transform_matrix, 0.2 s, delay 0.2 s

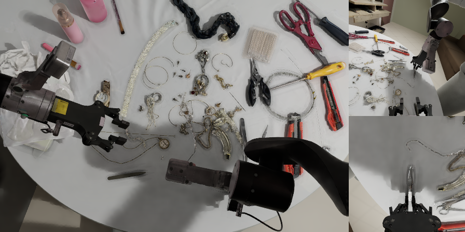R 266 -125 16, 0 -2 -100, 97 -26 1, 8. L 379 112 121, -23 -85 -47, -93 6 36, 31. Camera 246 5 743, 25 0 -97, -1 -100 0
right matrix: 0.260 0.966 0.005 0.266 0.965 -0.260 -0.018 -0.125 -0.016 0.009 -1.000 0.016; gripper: 0.008
left matrix: 0.277 -0.932 -0.233 0.379 -0.521 0.058 -0.852 0.112 0.807 0.357 -0.469 0.121; gripper: 0.031

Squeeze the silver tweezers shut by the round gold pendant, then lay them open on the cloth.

right matrix: 0.260 0.965 -0.003 0.263 0.965 -0.260 -0.021 -0.126 -0.021 0.003 -1.000 0.012; gripper: 0.006
left matrix: 0.279 -0.932 -0.230 0.379 -0.519 0.055 -0.853 0.113 0.808 0.358 -0.468 0.121; gripper: 0.032
